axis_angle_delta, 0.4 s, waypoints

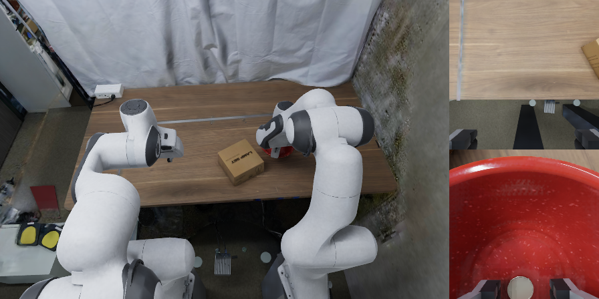R 554 -248 28, 0 0 -100, 94 -34 0, 39. L 336 252 318, 4 2 -100, -2 -100 -2, 78. Camera -179 36 1125, 55 -2 -83, -7 -100 -2

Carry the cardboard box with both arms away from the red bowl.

right position: -0.1 0.1 1.5; rotation: 0.86 -0.50 0.07 0.3
left position: 0.3 -0.7 -0.7; rotation: -0.25 -0.19 -0.95 1.6
